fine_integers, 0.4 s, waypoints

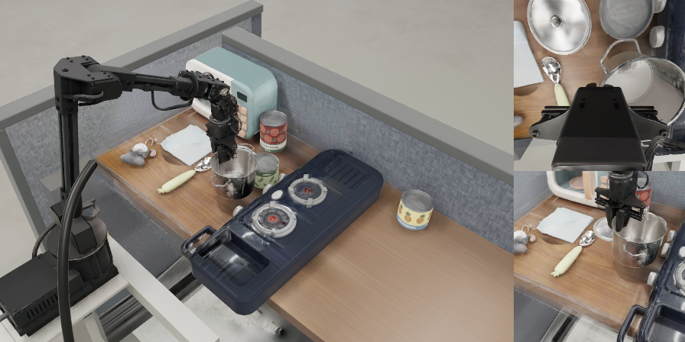R 325 -12 96, -1 0 -100, -15 -99 0, 5. Camera -196 -623 787, 53 52 -68, 70 -71 0
32534,-1185,9589,-31311,2337,91,524

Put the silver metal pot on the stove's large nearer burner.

31914,-5130,13721,-31216,2501,-33,0
